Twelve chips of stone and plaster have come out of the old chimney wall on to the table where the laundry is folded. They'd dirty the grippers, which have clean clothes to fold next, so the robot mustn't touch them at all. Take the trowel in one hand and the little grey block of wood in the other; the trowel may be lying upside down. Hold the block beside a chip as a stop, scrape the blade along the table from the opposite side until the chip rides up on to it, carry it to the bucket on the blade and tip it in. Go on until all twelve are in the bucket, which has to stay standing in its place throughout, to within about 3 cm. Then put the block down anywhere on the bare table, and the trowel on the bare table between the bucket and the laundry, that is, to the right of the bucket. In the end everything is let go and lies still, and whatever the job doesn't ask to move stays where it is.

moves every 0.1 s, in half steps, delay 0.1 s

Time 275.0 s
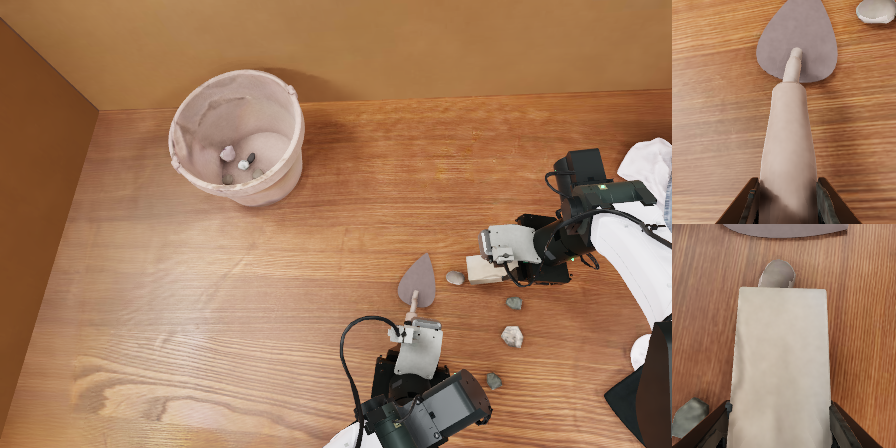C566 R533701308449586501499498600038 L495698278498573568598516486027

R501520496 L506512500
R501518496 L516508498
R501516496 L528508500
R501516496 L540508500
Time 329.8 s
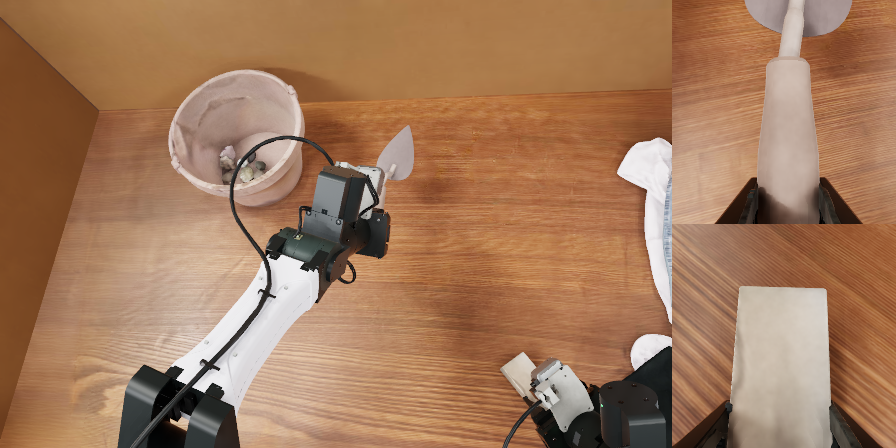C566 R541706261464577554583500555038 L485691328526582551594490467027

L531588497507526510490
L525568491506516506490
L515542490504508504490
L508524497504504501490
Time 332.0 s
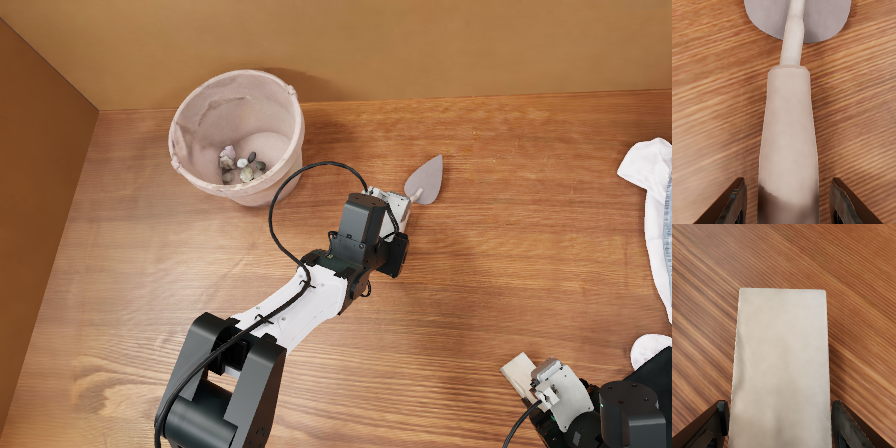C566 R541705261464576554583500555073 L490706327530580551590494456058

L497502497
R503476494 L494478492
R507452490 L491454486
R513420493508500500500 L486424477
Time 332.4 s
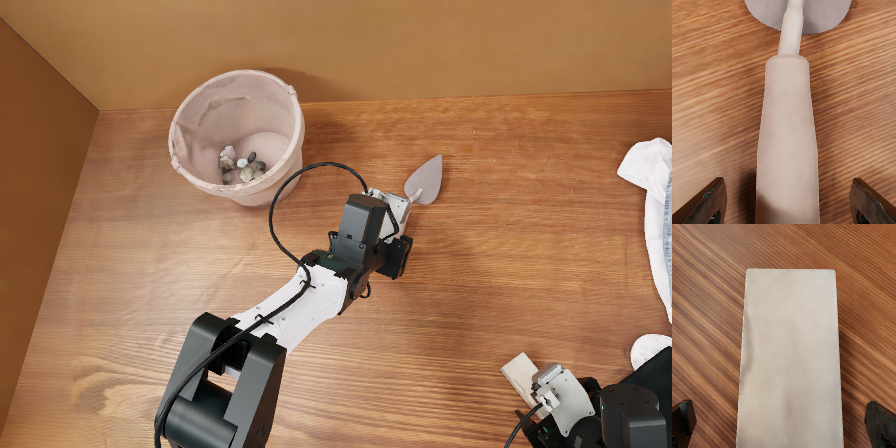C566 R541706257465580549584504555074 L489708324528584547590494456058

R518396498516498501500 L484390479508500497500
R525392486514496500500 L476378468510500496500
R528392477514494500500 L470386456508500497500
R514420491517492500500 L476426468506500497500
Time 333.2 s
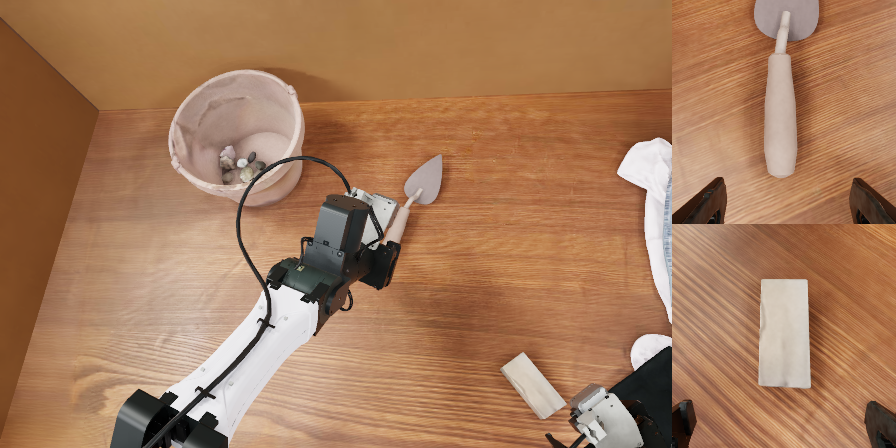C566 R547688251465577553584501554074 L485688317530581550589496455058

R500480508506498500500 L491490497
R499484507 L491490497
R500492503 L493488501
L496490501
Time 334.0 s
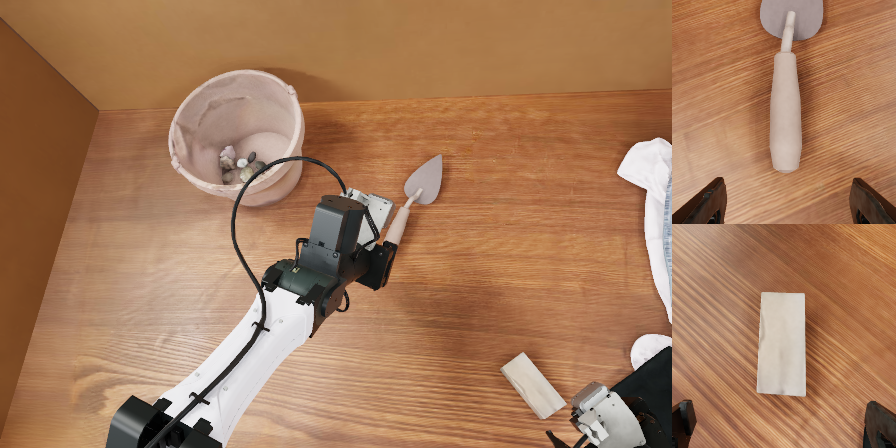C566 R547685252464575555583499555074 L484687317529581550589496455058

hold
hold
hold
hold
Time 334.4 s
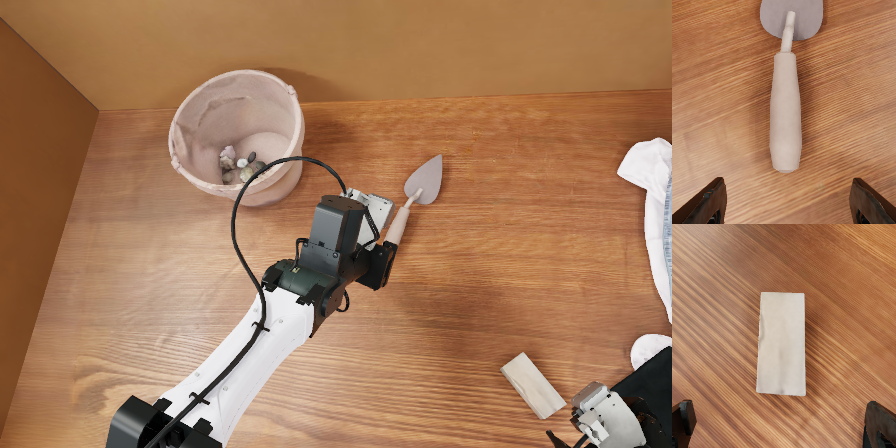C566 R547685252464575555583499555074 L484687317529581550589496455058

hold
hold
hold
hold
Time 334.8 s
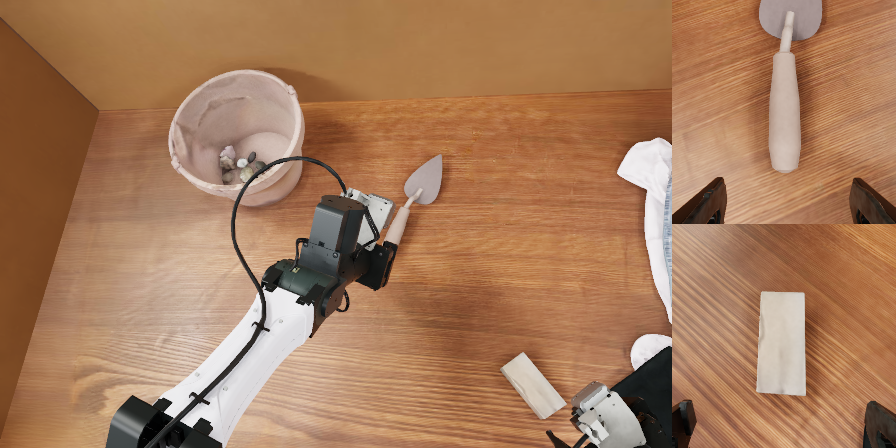C566 R547685252464575555583500555074 L484687317529581550589495455058

hold
hold
hold
hold
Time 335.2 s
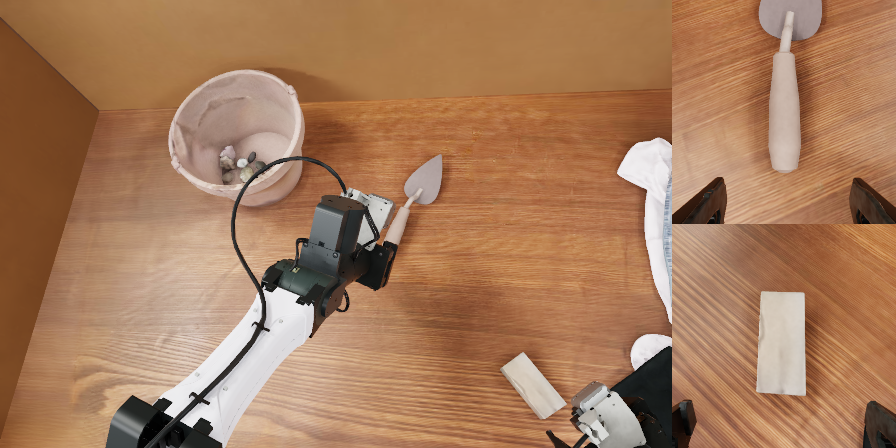C566 R547685252464575555583500555074 L484687317529581550589495455058

done
